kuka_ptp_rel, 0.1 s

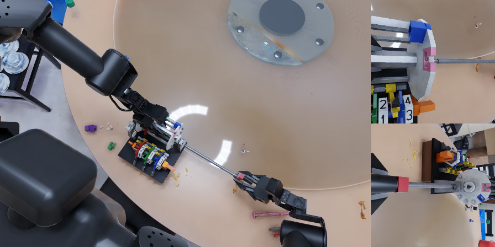R joints -28 -74 65 -69 -50 -40 72, 322 -361 136, 0 87 -50, 100 0 0, 24. L joints 66 151 45 -121 84 22 -3, 324 -9 174, -1 -50 -87, -100 1 1, 20. Camera 162 -221 1010, 26 16 -95, 52 -85 0

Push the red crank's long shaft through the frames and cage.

R: GRIP(0.0)
L: PTP_REL {A1 0.18, A2 -0.14, A3 -0.22, A4 -0.17, A5 -0.36, A6 -0.20, A7 0.30}
L: GRIP(0.0)
